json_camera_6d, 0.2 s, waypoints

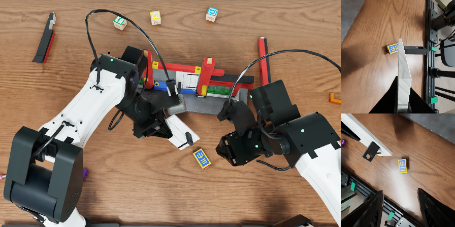R 132 75 732, -43 20 88, 82 -33 47, 51. L -7 49 778, 61 55 56, 11 65 -75, 6. Camera 885, 1 -33 -94
{"right": {"position": [0.132, 0.075, 0.732], "rotation": [-0.388, -0.921, 0.023, 0.817, -0.333, 0.470], "gripper": 0.051}, "left": {"position": [-0.007, 0.049, 0.778], "rotation": [0.782, -0.524, -0.336, 0.110, 0.648, -0.754], "gripper": 0.006}}

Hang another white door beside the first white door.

{"right": {"position": [0.134, 0.071, 0.734], "rotation": [-0.569, -0.820, -0.054, 0.762, -0.551, 0.339], "gripper": 0.051}, "left": {"position": [-0.005, 0.045, 0.785], "rotation": [0.785, -0.527, -0.327, 0.112, 0.639, -0.761], "gripper": 0.000}}
